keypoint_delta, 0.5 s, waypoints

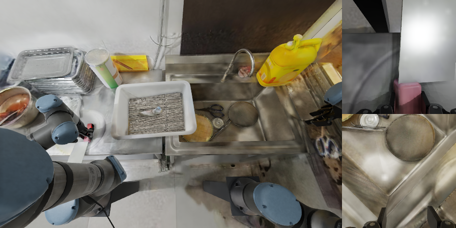R 690 626 265, -12 99 12, 70 0 71, 57. L -473 742 202, -5 99 -15, -100 -5 -1, 35. Camera 757, -1 91 42, 100 1 0

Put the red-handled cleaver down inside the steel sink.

R500500500497500497503500503 L501484501535501502464498501
